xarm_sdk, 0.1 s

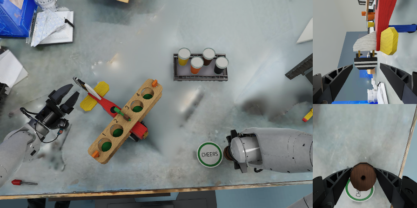R 265 -288 46, 9 -8 -99, -99 -15 -8, 58. L 510 298 143, 77 -64 0, 0 1 -100, 82. Camera 120 6 1026, 34 -2 -94, -5 -100 0
right.set_servo_cartesian([265.1, -287.7, 45.9, -175.5, -5.2, -81.9])
right.set_gripper_position(547)
left.set_servo_cartesian([510.2, 298.1, 143.3, -90.2, 0.3, -130.0])
left.set_gripper_position(773)

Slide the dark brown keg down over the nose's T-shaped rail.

right.set_servo_cartesian([275.7, -240.8, 58.6, -169.2, 6.1, -81.4])
right.set_gripper_position(160)
left.set_servo_cartesian([510.3, 298.1, 143.1, -90.2, 0.3, -130.0])
left.set_gripper_position(786)
